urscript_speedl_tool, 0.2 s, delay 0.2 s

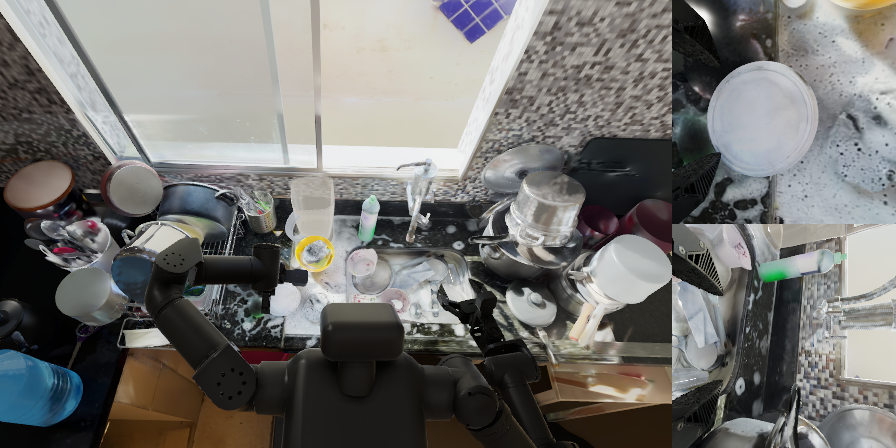R 410 1168 514, -18 35 92, 98 1 19, 95. L -217 1290 490, -12 99 1, 0 1 -100, 95. Camera 1413, 2 85 53, 100 -2 0

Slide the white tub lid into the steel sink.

speedl(in_tool([0.000, 0.000, 0.000, 0.00, 0.00, 0.00]), a=5) # right
rq_move(1) # right
speedl(in_tool([0.061, 0.040, -0.006, 0.00, -0.02, -0.02]), a=5) # left
rq_move(0) # left
